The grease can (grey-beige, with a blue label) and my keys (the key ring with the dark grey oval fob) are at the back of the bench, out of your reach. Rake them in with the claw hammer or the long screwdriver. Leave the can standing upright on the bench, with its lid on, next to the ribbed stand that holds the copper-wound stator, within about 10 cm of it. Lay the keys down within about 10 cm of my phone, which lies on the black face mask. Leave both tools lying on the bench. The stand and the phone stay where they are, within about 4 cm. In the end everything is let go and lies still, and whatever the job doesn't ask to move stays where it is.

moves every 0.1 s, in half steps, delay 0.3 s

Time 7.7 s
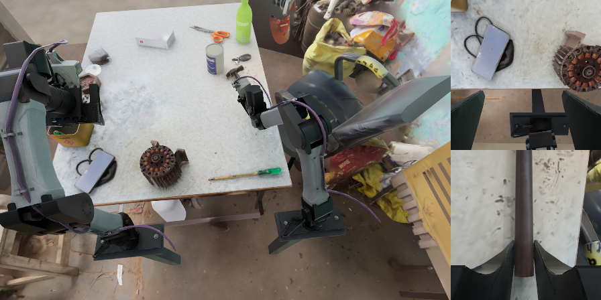C561 R524703433489544589584457532020 L398631353493586550600503508087

R502448523516502496490
R502448523516504496490
R502448523515504498490
R500452521513504499490
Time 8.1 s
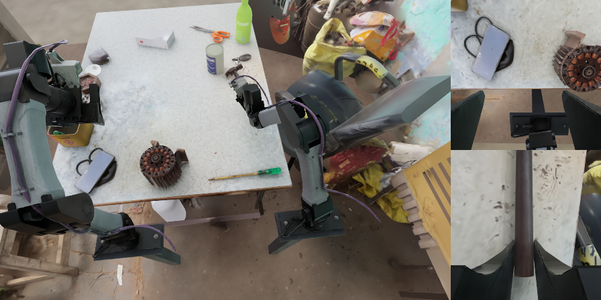C561 R524703435490544589582453532020 L398631353493586550600503508087

R502460515510504501490
R503466511510504503490
R502472509508502502490
R500476506505500504490
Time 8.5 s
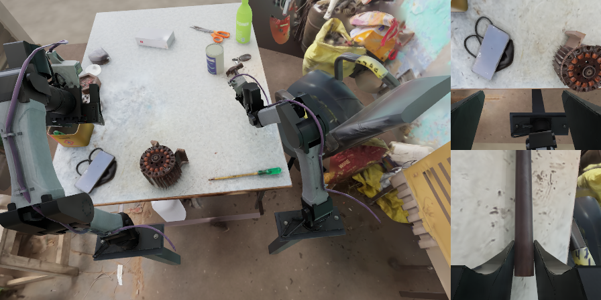C561 R523701436491542590581450531020 L398631353493586550600503508087

R499478504
R499480504
R499482504
R498482501
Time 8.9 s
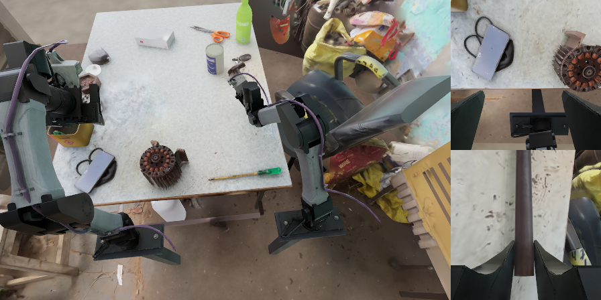C561 R524699437492540591581449529020 L398631353493586550600503508087

R498484501
R498484501
R498486501
R498490499
R498496499
hold
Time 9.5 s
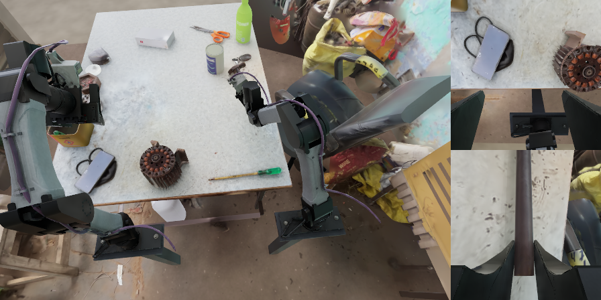C561 R524698437492539592581449529020 L398631353493586550600503508087

hold
R500504500
R500504500
R500504500
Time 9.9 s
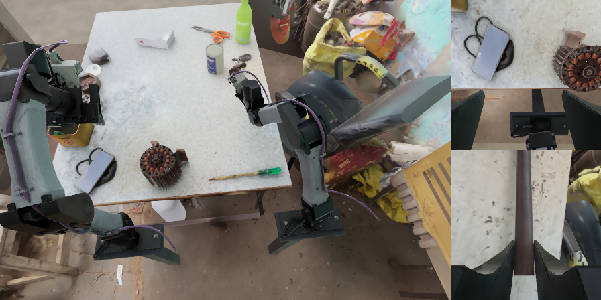C561 R523697438491538592581450529020 L398631353493586550600503508087

R500504500
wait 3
R493500517504498485490
R489496534508494471490
R488496553512492458490
R491520556508494446490
R492550558502496447490
R489560563497496449490
R485558570495496459490
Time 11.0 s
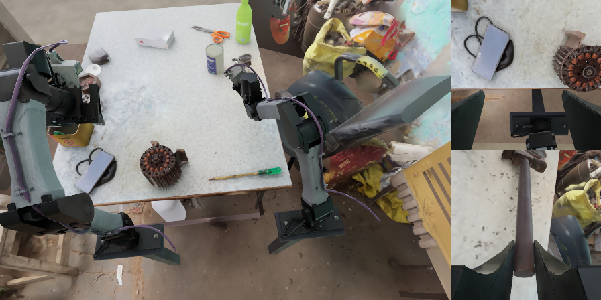C561 R521687445491530595577441526020 L398631353493586550600503508087

R484556574494498469490
R493560550492500477490
R493560550493500481490
R489558561492500483490
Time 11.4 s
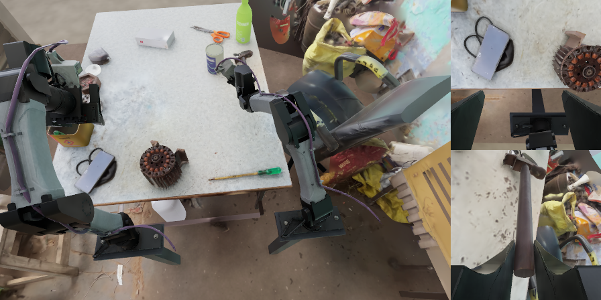C561 R517687458494527596564427525020 L398631353493586550600503508087

R493562548492500485490
R503566540489502493490
R510564538487502503490
R520570532483506518490
